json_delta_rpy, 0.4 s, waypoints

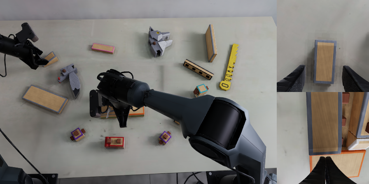R 264 28 72, 15 -10 -98, 99 7 14, 0. L 490 365 45, 29 -41 -86, -82 -57 -1, 51. Camera 4 0 717, 44 -3 -90, -2 -100 2

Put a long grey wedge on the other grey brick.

{"right": {"position": {"x": 0.5, "y": 1.3, "z": 39.3}, "rotation": {"roll": 7.1, "pitch": -5.5, "yaw": -0.9}, "grip": 0.13}, "left": {"position": {"x": 5.9, "y": -11.0, "z": -16.2}, "rotation": {"roll": 0.1, "pitch": -0.1, "yaw": 0.1}, "grip": 0.52}}
